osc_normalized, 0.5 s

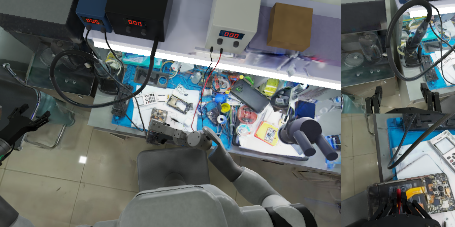R 285 63 30, 28 65 -70, 92 -40 0, 8. L 365 424 302, 73 -35 -58, -41 -91 4, 72. Camera 183 6 1007, 18 -2 -98, -11 -99 0

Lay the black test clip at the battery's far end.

[0.019, -0.064, 0.047, -0.048, 0.028, 0.016, 0.36, 0.000, 0.000, 0.000, 0.000, 0.000, 0.000, -1.00]
